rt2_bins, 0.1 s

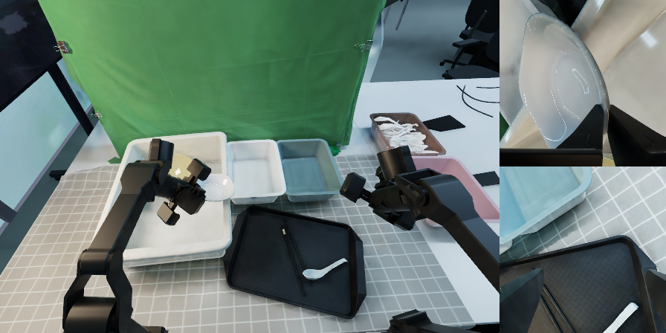R 295 -256 233, 51 4 -86, -45 -83 -31, 71. L 370 206 209, 38 -40 -83, -57 61 -55, 2. Camera -75 71 794, 69 -3 -72, -6 -100 -1

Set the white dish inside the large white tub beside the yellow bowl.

0 118 136 120 135 143 110 70 132 140 113 129 129 134 255
